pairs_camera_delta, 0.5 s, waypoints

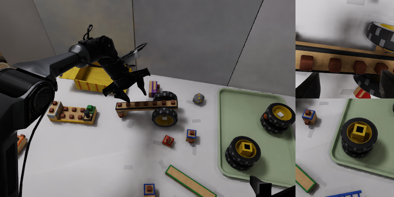R 276 172 472, -7 -12 99, 100 -7 6, 99. L -41 -11 758, 41 58 70, 89 -41 -18, 57. Camera 693, 0 -62 -78

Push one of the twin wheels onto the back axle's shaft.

R: position x=+0 y=+0 z=+0 grip=+1 | L: position x=-18 y=-2 z=-6 rotation rx=-16.0 ry=-21.4 rz=-26.4 grip=+1
